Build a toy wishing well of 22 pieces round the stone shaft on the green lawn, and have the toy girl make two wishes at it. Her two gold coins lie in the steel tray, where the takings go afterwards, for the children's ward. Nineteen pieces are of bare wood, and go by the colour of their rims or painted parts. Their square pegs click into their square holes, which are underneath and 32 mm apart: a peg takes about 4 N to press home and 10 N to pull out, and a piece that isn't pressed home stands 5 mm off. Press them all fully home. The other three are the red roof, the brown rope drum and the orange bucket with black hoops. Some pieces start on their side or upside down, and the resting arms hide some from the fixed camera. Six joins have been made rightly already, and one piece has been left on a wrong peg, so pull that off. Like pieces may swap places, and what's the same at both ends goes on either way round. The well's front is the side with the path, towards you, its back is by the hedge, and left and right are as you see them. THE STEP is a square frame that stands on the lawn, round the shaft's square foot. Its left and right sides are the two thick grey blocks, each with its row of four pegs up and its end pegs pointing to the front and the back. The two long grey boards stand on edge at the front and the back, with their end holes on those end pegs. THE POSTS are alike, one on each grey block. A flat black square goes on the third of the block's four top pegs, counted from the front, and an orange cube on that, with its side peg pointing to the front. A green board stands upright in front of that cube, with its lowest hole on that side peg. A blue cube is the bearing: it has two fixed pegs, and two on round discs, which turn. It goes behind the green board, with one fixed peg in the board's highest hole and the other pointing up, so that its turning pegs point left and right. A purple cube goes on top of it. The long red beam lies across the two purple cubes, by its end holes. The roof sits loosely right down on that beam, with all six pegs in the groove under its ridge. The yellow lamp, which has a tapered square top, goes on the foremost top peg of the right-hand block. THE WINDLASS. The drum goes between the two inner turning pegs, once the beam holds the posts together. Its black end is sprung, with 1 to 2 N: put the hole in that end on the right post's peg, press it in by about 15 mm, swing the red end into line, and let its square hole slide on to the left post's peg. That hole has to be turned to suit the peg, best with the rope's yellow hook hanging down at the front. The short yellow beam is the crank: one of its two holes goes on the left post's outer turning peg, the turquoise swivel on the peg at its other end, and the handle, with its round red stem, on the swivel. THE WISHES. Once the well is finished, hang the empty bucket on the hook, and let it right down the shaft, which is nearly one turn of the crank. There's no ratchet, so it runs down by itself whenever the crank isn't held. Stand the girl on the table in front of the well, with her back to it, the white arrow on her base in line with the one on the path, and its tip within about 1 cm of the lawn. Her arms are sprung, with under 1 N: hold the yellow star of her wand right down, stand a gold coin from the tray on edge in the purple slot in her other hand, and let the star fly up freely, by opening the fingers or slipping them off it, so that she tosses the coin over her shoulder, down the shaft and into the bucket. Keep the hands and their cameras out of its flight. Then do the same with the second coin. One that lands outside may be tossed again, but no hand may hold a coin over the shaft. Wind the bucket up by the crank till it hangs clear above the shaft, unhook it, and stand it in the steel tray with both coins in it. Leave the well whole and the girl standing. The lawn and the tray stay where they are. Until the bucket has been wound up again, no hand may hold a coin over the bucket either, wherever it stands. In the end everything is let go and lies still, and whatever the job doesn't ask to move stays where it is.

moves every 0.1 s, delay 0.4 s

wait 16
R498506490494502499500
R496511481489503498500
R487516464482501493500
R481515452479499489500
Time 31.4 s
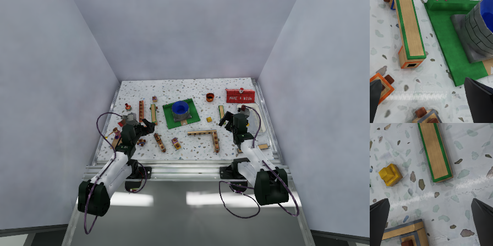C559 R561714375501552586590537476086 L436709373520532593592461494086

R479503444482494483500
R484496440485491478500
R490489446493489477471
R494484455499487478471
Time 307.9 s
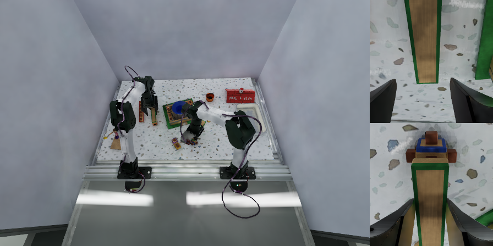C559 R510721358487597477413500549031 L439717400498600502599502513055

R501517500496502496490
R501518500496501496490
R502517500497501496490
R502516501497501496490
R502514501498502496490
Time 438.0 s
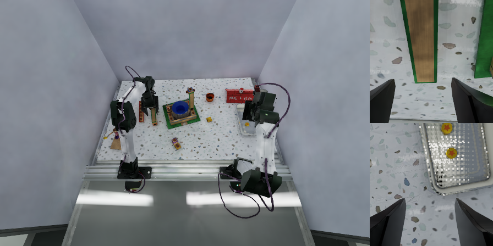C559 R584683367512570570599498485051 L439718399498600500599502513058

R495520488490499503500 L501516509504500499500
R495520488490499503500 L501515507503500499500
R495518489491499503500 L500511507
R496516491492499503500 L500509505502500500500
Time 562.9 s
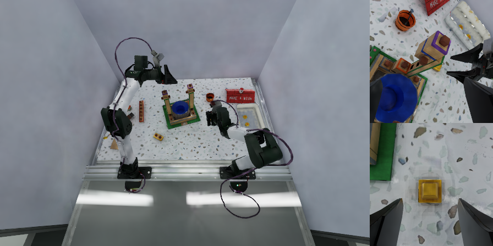C559 R537722391472549583594499533057 L479663420585537538553447434085

R496511510
R496506511
R497502510
R496500510
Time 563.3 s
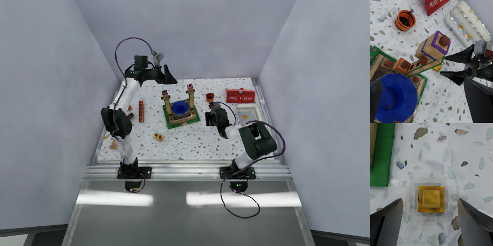C559 R536727393471548583594499533057 L479663420585537538553447434085

R497499507501500501500
R499501503500500501500
R499500503
R498499502
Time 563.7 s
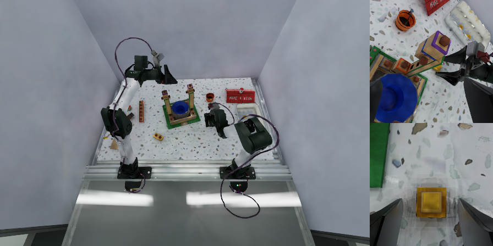C559 R536732394471549582594499534057 L479663420585537538553447434085

R499499502
R499499502
R499499502
R499499502
R499499502
R499499502
R499499502
R499499502
R499499502
R499498503
R499498503
R499497503
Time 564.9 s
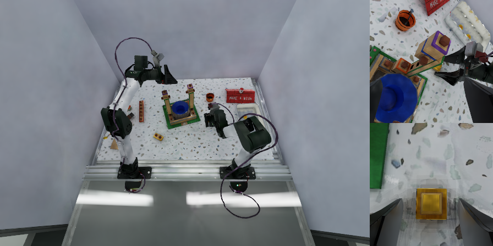C559 R535733395471549582594500533057 L479663420585537538553447434085

R499497503
R499496503
R499496503
R499496503
R499496503
R499496503
R499496503
R499497503
R500498502
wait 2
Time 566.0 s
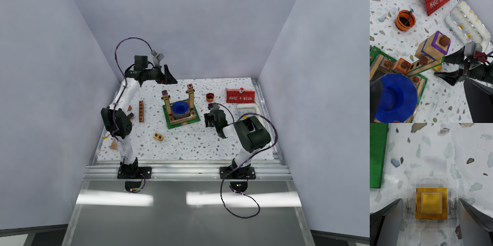C559 R535733395471549582594500533057 L479663420585537538553447434085

hold
R500499500500500500460
R500499500500500500460
R500499500500500500460
R500499500500500499470
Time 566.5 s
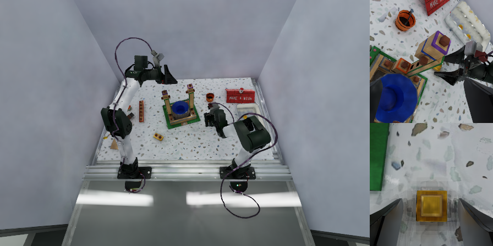C559 R535732395471549582594500533057 L479663420585537538553447434085

R500499500500500499470
R500500500500500499470
hold
hold
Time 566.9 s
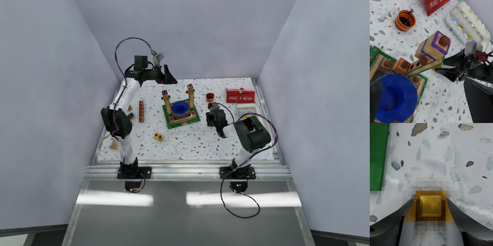C559 R535732395471549582594500533031 L479663420585537538553447434085

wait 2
R502495498497500499490
R504489497495501498490
R499475500495504498490
R494461503496507498490
R476457512498509498490
R460460518498509498490
R447469517499507499490
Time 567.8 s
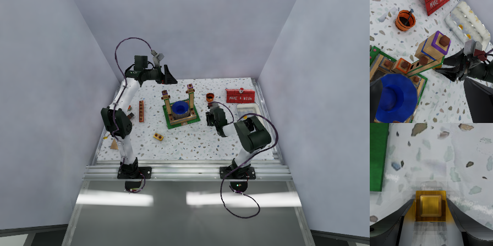C559 R535731396471551581594500533031 L479663420585537538553447434085

R445477515500506499490
R457501507499505499490
R468516502499504499490
R487529497498504497490
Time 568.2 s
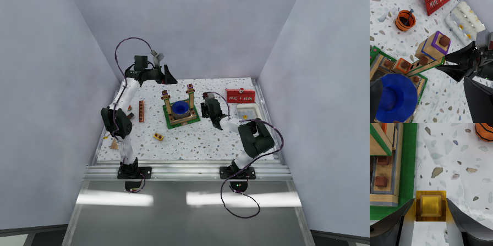C559 R524713403472546584595501531031 L479663420585537538553447434085

R498532496497503496490
R503519498499503498490
R504512498500503499490
R505509497
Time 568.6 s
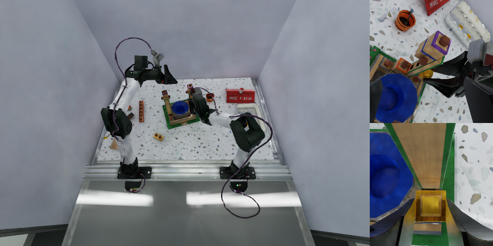C559 R507711406472546584595502531031 L479663420585537538553447434085

R505511497500503498490
R506512496499502498490
R506512496499502498490
R506513495499502497490
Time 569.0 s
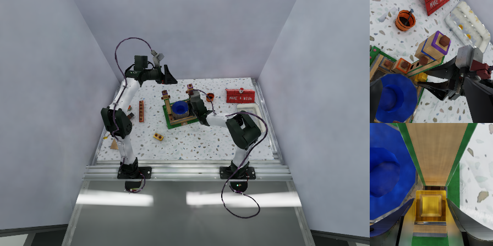C559 R506715406472547584595501531031 L479663420585537538553447434085

R506513495499502497490
R506513495499502497490
R506513495499502497490
R506513495499502497490
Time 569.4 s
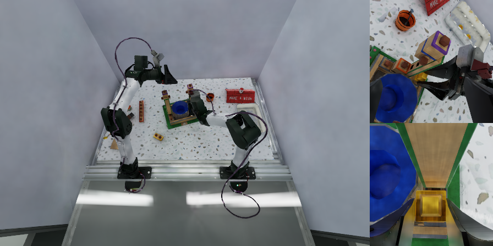C559 R506714406472546584595501531031 L479663420585537538553447434085

R506513495498502497490
R507514495498502497490
R506512495498502498490
R505510496499502498490
R504509496
R504508497
R504508497
R504508496
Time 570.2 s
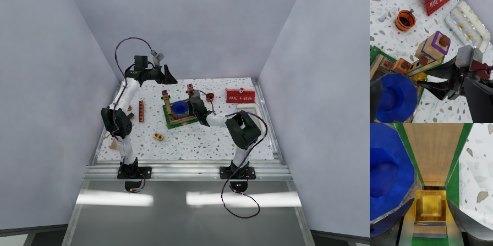C559 R506715406473547584595501530031 L479663420585537538553447434085

R503508496
R503508496
R503508497
R503508497
R503508496
R503508496
R503508496
R503508496
R503507496
R503506497
R501504498
R501502499
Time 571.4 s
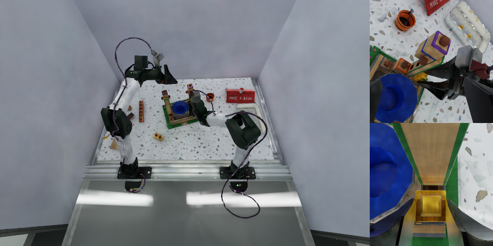C559 R507716406473547584595501530031 L479663420585537538553447434085

R501503499
R501503499
R500503499
R500503499
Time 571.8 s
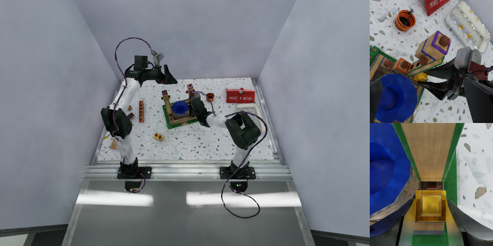C559 R507717405474547584596500529031 L479663420585537538553447434085

R501502499
R500502499
R500502499
R501502499499501500490
R501503498498501500490
R501504498
R501505499
R501507499497501499490
R501509499497501499490
R502509499497501498490
R502509499497501498490
R502510498497500498490
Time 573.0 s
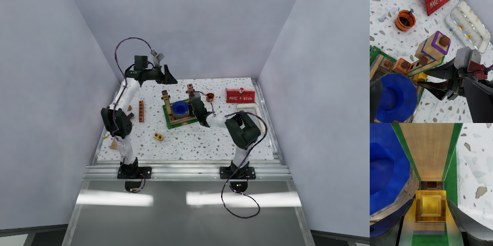C559 R507717405475548584596500529031 L479663420585537538553447434085

R503512497496500497490
R505515494495500496490
R506519491493500495490
R506518491493500495490
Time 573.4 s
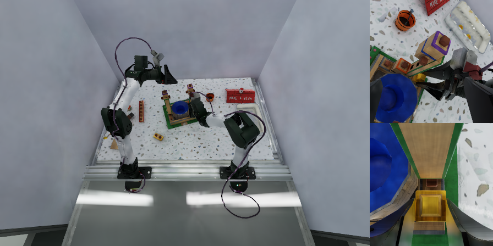C559 R507720405475549583596500528031 L479663420585537538553447434085

R506518491493500495490
R506518491493500495490
R506518492493500495490
R506518491493500495490
R506518492493500496490
R505513493495500497490
R505512493495500497490
R505512493495500497490
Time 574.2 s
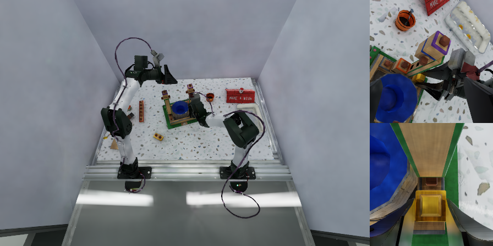C559 R508721405476551583596500528031 L479663420585537538553447434085

R505512493495500496490
R505512493495500497490
R505512493495500497490
R505512493495500497490
R505512493495500496490
R505512493495500496490
R505512493495500497490
R505512493495500497490
R505512493495500497490
R505512493495500496490
R505512493495500496490
R505511493495500496490
R505511493495500496490
R505511493495500496490
R505512493495500496490
R505512493495500496490
R507518492495500495490
R509524490495500494490
R514538482491500491490
R519551473487499488490
R524560465483499485490
R529569458478498483490
R529570458477497482490
R529569457477497482490
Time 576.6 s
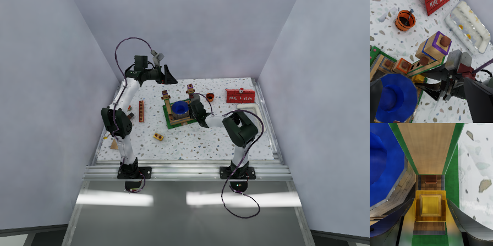C559 R508723405476551583596499528031 L479663420585537538553447434085

R520548472484498488490
R511527485492499493490
R503501497499499498490
R497478506505500502490
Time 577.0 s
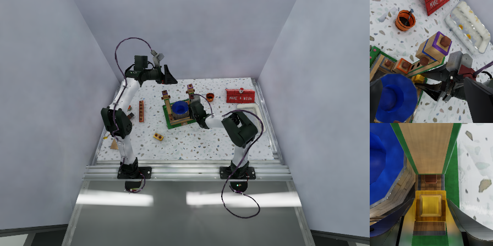C559 R508723404477549584596499527031 L479663420585537538553447434085

R497479506505500502490
R498480505505500502490
R499487504503500501490
R501493502502500500490
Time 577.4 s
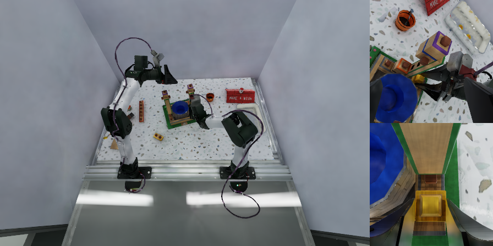C559 R508723404476549584596500527031 L479663420585537538553447434085

R501493502
R501493502
R501493502
R501493502
R501493502
R501493502
R501493502
R501493502
R500493502
R501494502
R500494502
R501494502
R500494502
R501494502
R500494502
R500494502
R500494502
R501494502
R500494502
R500494502
R500494502
R501494502
R500494502
R500494501
R499494501
R500494502502500501514 L484501511503491505500
R500494502502500501513 L467501523507482509500
R500494502502500501512 L445506533510471515500
R498494502 L427509538513463520500
R500488500500501502500 L411509533515458523500
R501483497499502502500 L403504528519456524500
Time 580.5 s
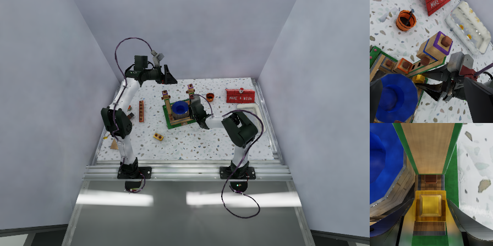C559 R508723404477549584596498528036 L479664421583538540555448435085

R503476493499502501500 L405509514519459523472
R502471490499501502500 L408515505519461521472
R509470491498501501500 L415525493516465519480
R515472491496501500500 L420531485515467518500
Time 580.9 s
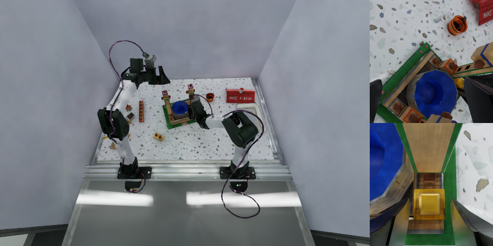C559 R509723404477550584596497528042 L462672429560548564580462454085

R530475494494502498500 L427534477514470516500
R542477497492503497500 L432535471514472515500
R557476496490505497500 L441532471513476514500
R564474493488505498500 L448530474513479512500
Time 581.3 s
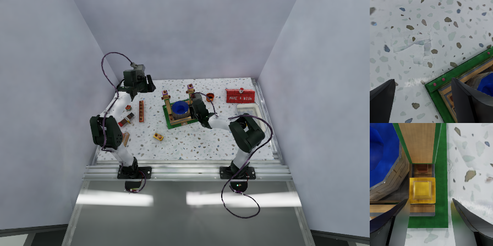C559 R512716400479552583596496528042 L439685426525551582597482481058

R568474485487505499500 L460530484510485510500
R568474479487505500500 L469532491508489508500
R565477468486505502500 L478529498504493506500
R561479461486505503500 L484532501500495504500
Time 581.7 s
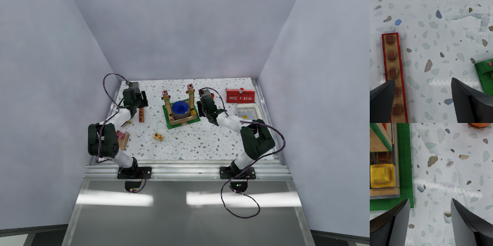C559 R529709398488558580598492520042 L423704414500551586600495503058

R556480453486506504500 L488522500499496504500
R551479448487506506500 L489510500500497504500
R541480447489506507500 L490501499502497504500
R534481449491506507500 L490499499502497503500
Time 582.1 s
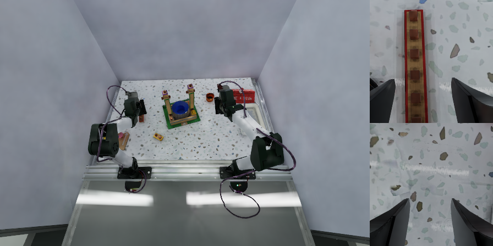C559 R555701392499567575599491509042 L416717410491549587599499511058

R522487456493505507500 L490500498501497503500
R514491463494504508500 L490501497501497503500
R508492476497503507500 L490502497501497503500
R506489486500503506500 L490502497501497503500
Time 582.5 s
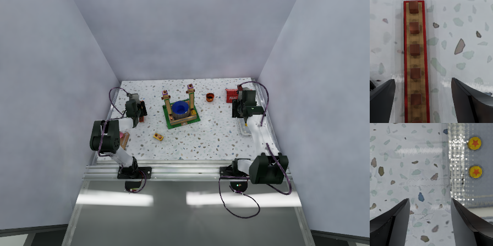C559 R575694376508573567600493495042 L416721411490550586599500511058

R501488497502501505500 L490502497500497503500
R497489504503499504500 L490503496500497503500
R494491507503498504500 L490503496500497503500
R494492508503498504500 L490503496500497503500
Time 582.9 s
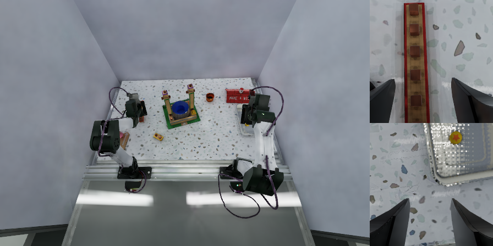C559 R583691364512577562599496487042 L416720411490550586599500511058

R494492508503498504500 L490503496500497503500
R494492509503498504500 L490503496500497503500
R494492509503498503500 L492503497500497503500
R494492509503498503500 L494501498500498502500
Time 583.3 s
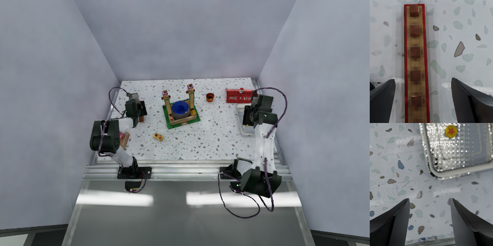C559 R584690361513578562599496485042 L416720411490549586599500511058

R495492509503499503500 L497499500
R495492509503499503500
R495492509503499503500
R495492509503499504500
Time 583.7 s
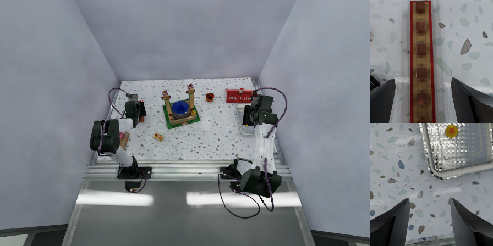C559 R584691361512578562599496485042 L414721410488550586599502513058

R495492509503498504500
R495493508503499503500
R496495507502499503500
R496495507502499503500
R496495507502499503500
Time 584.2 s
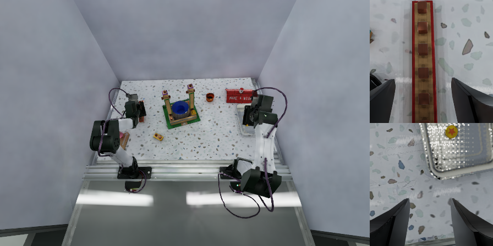C559 R584690362512577562599496485042 L414721410487550586599502513058

R496495507502499503500
R496495507502499503500
R496495507502499503500
R497496506501500503500
R498499505
R499501503
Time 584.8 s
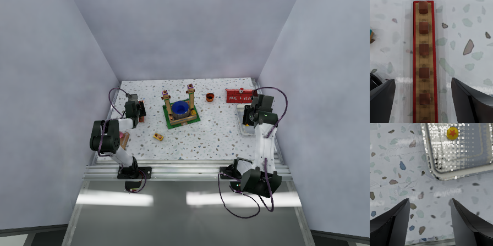C559 R584689362512577563599497486042 L413721410487550586599503514058

R499501502
hold
hold
L499497509503499500500
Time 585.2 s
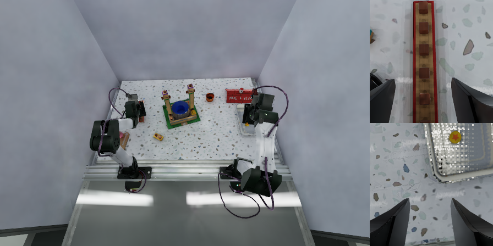C559 R583688363510576564599499487042 L413721410487549586599503514058

L499494518506499500500
L498502521506499500500
L498509521505500500500
L498510520504500500500
L498507520504500500500
L499503519504500500500
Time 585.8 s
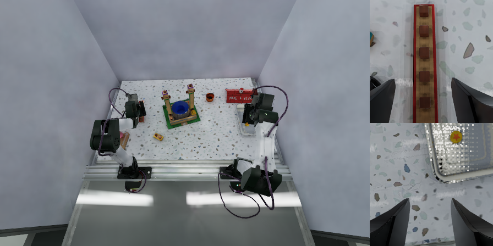C559 R583689363510577563599499486042 L413722411486548587599503514058

L500501518503501500500
L500499516503501500500
L500498514
L501500509502501499500
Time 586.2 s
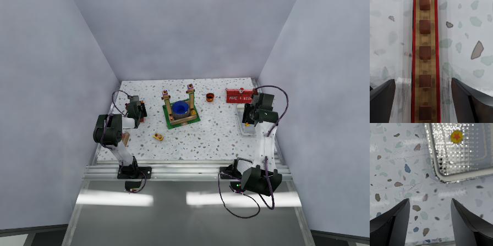C559 R583689363510577563599500485042 L412729413486549586599503515058

L501501505500501499500
L501500505
L502499505
L503499505
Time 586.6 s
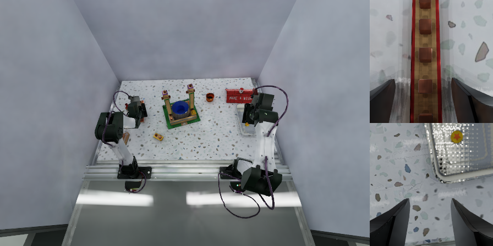C559 R583689363509577563599500486042 L412732415485549586599503515058

L503499505
L503499505
L503499505
L503499505
L502499504
L502499503
L502500501
L502501501
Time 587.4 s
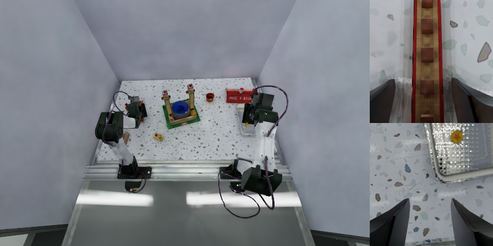C559 R583689363509577563599500486042 L412732415485549586599503515058

L502501500
L502501500
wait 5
L503503498
L504506496499501499500
L503506496
L502505496
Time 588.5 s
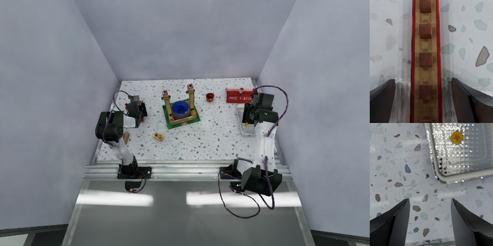C559 R583688364509577564599500486042 L412731416486549586599503515058

L502503497
L502500498
L501500498
L501500498
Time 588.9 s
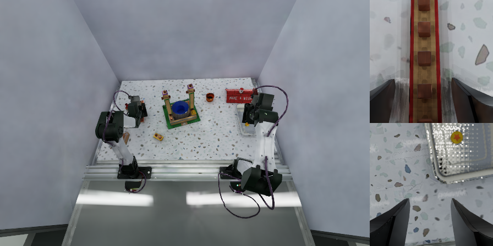C559 R583688364509577564599500486042 L412732416486549586599503514058

L501500498
L501500498
L501500498
L501500498
L501500498
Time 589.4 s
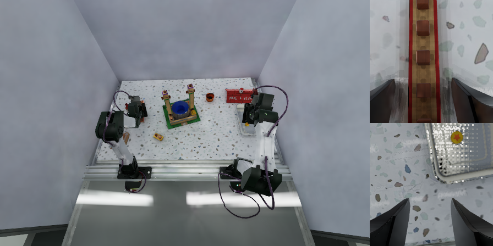C559 R583688364509577564599500486042 L412732416487550586599502514058

L501500498
L501500498
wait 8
L500500499501500500460
L500500499501500500460
L500500499500500500460
L499500499500500501469
L499500499500500501469
L499500499500500501469
hold
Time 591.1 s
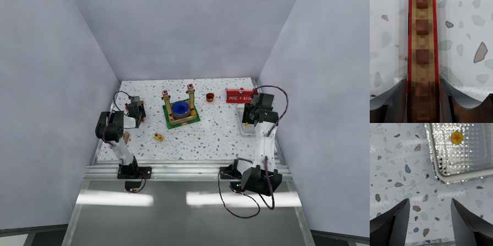C559 R583688364509577564599500486042 L413732415487550586599502514032

hold
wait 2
R495495512503498501540 L500489499499500501490
R489489525505496501540 L500478499497501501490
R476476541509492502531 L502460513500505504490
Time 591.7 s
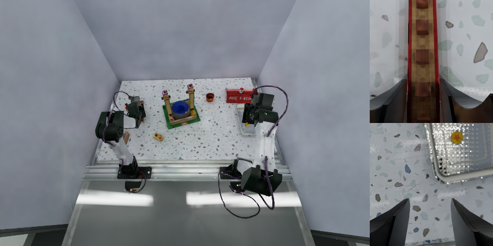C559 R583688364509577564599500486042 L413732415487549586599502514032

R466465552513490503505 L502444530504509507490
R452456556516488504500 L504428552509512509490
R444452557517487506500 L505421562511514511490
R435454553516486507500 L506416562512515512490
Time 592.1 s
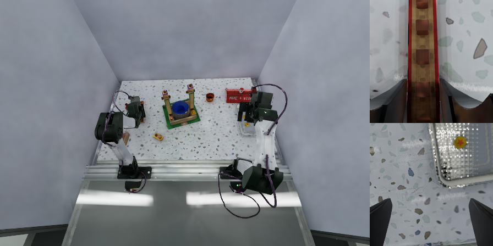C559 R581687367507576565599500489082 L413731414487552585599502513032

R431457549515486508500 L506416558512516513490
R426461542514486509500 L510422551509517514490
R423462537513487509500 L514430545506519515490
R420463529512487510500 L527436536501524515490
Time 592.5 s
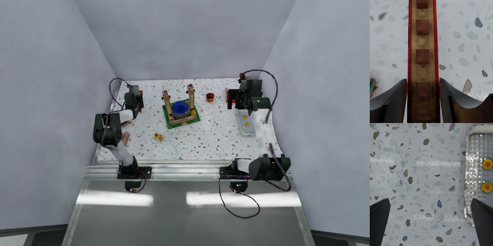C559 R564675384491566575600505508085 L413711427491543590599509505032

R418463524511487510500 L540440528498529515490
R423467516510489510500 L561449512494536513490
R427470512509490510500 L579460497490541511490
R440477506507492508500 L596480477485545507490
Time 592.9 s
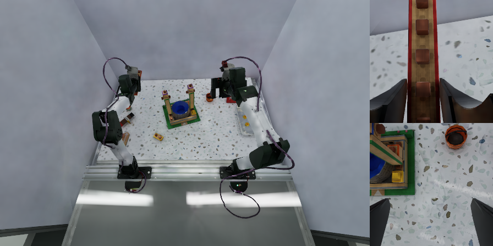C559 R539664397470554578595511529085 L416684443501529596597521493032

R449480504506494507500 L601494464481546504490
R464485503504497505500 L597508449477544501490
R474489502503498503500 L590513440476542500490
R488493504503501502500 L583514431476541498490
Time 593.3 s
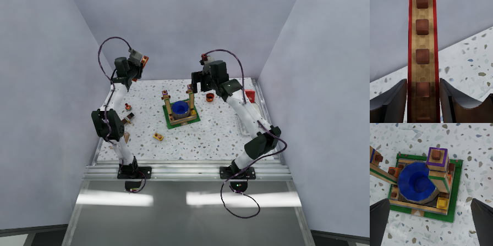C559 R512655401451544575587517547085 L430662448525529592588533466032

R497496505502503501500 L578510426477540496490
R503497506502504501500 L569503430481537494490
R504498506501504500500 L562499436485534493490
R503498505502503500500 L548505455490527494490
